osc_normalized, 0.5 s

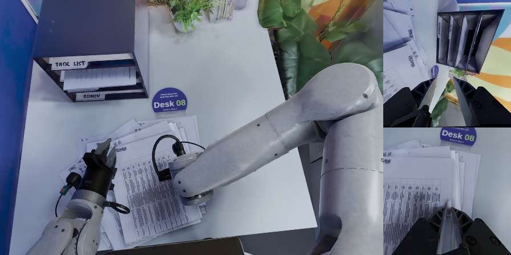R 278 -4 59, 33 7 -94, 21 -98 0, 8. L 330 172 155, 90 -23 -37, 40 8 91, 34. Camera 95 -14 853, 35 -4 -93, -10 -99 0

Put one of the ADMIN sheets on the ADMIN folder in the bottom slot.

[0.000, 0.000, 0.000, 0.000, 0.000, 0.000, 1.00, -0.349, -0.106, -0.073, -0.150, -0.060, -0.040, 0.17]
